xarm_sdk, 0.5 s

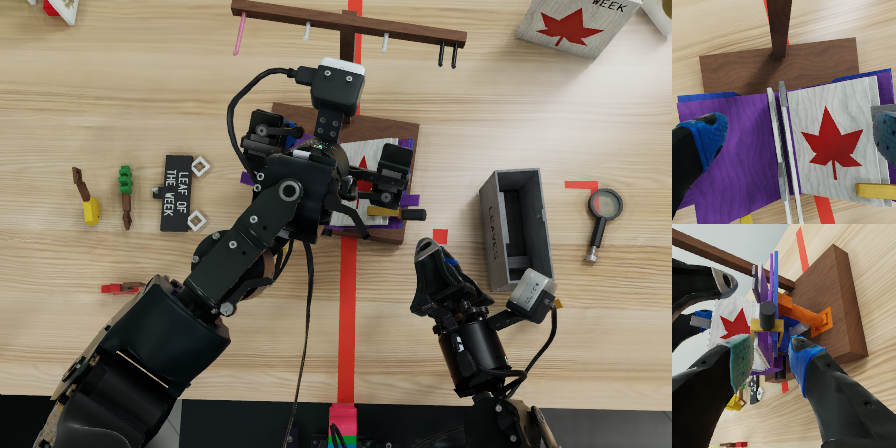R 261 -92 130, 92 30 -26, -8 -52 -85, 21. L 369 7 144, 51 -17 -84, -26 -96 4, 94. Camera 132 7 822, 22 0 -98, 1 -100 0
right.set_servo_cartesian([260.7, -92.2, 130.5, -107.3, -26.9, -64.0])
right.set_gripper_position(186)
left.set_servo_cartesian([368.6, 7.0, 144.0, 177.6, -32.8, -13.8])
left.set_gripper_position(839)

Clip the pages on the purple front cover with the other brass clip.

right.set_servo_cartesian([206.7, -172.6, 112.5, -124.3, -50.4, -40.5])
right.set_gripper_position(189)
left.set_servo_cartesian([368.8, 6.9, 144.2, 177.5, -32.7, -13.8])
left.set_gripper_position(847)
